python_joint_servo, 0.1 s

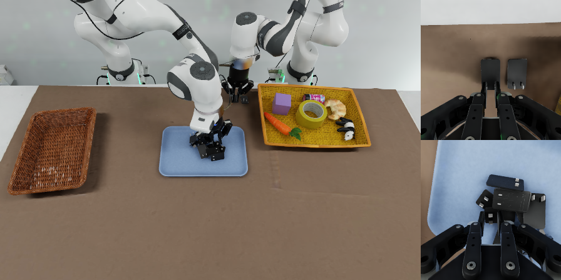R joints 7 19 36 -119 -9 142 27, 438 9 28, 0 17 -99, 35 -92 -16, 23. L joints -35 -21 -33 -159 -11 145 130, 212 95 29, 8 -1 -100, 4 100 -1, 15. Camera 1033 -45 868, -58 3 -81, 2 100 2
right.servo_j([0.116, 0.338, 0.623, -2.073, -0.152, 2.470, 0.478])
right.gripper.move(0.023)
left.servo_j([-0.604, -0.358, -0.575, -2.781, -0.195, 2.531, 2.277])
left.gripper.move(0.015)

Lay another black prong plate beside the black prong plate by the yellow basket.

right.gripper.move(0.024)
left.servo_j([-0.598, -0.359, -0.580, -2.784, -0.192, 2.535, 2.268])
left.gripper.move(0.000)
